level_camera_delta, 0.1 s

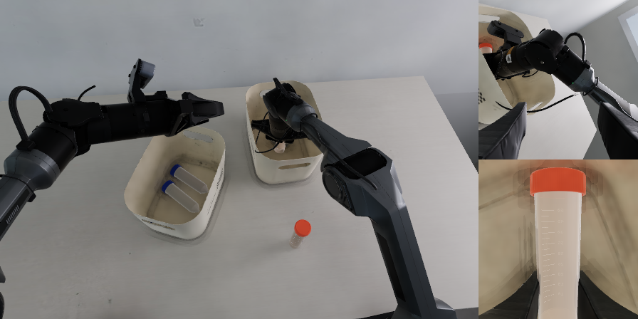R 122 714 502, 14 97 19, 95 -8 -30, 28. L -57 421 357, 85 33 40, 49 -78 -40, 60. Camera 733, 0 85 52, 100 0 0

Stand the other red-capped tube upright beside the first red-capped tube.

R500441497507499501472 L510501504501500500501
